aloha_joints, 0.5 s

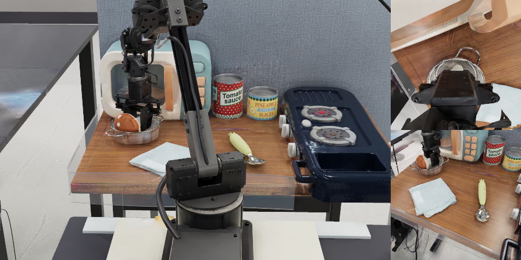R joints 21 40 -15 -1 65 41, 393 155 28, 0 0 -100, -33 -94 0, 21. Camera -735 -34 495, 92 6 -39, 7 -100 0
[0.370, 0.704, -0.270, -0.009, 1.139, 0.709, 0.41]

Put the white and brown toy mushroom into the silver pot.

[0.368, 0.712, -0.260, -0.009, 1.121, 0.716, 0.71]
